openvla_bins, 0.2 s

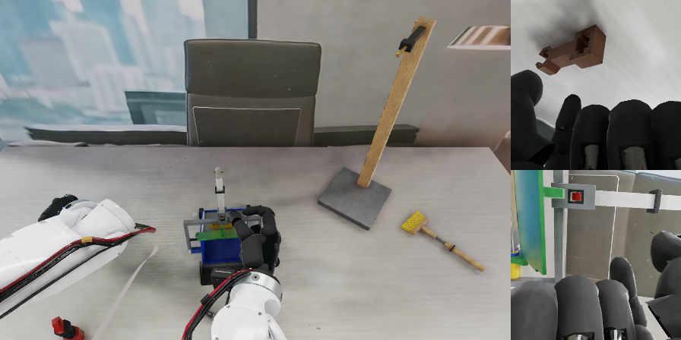R -27 86 617, -55 -77 33, -54 3 -84, 24, tips -17 -131 192, -8 -161 191, -19 -117 104, -8 -115 99, 5 -116 88. L -424 106 775, 5 9 100, -100 -2 5, 25, tips -18 139 199, -13 166 192, -13 122 113, 1 121 103, 13 122 90. Camera 695, 0 -69 -73

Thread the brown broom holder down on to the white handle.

128 128 128 128 128 128 69 128 128 128 128 128 128 128 128 128 128 128 128 128 128 128 124 131 130 126 123 126 78 128 128 128 128 128 128 128 128 128 128 128 128 128 128 128
